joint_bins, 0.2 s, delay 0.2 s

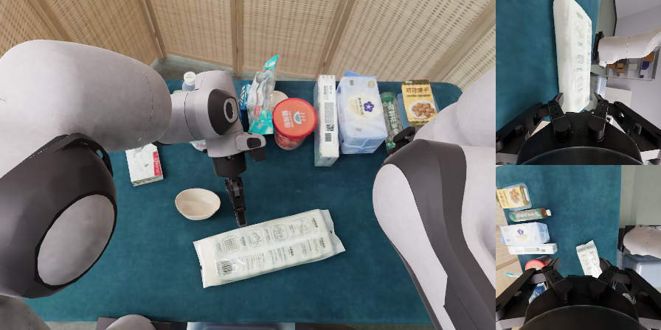R joints 1 -41 1 -153 0 114 46, 338 -241 321, 3 0 -100, -100 0 -3, 85. L joints -4 26 -14 -124 -24 101 22, 315 25 97, -77 -25 -58, -55 -19 81, 61. Camera 157 -3 832, 36 2 -93, 9 -100 1

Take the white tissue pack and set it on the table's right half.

128 128 128 128 128 128 128 255 127 132 127 125 126 133 129 183
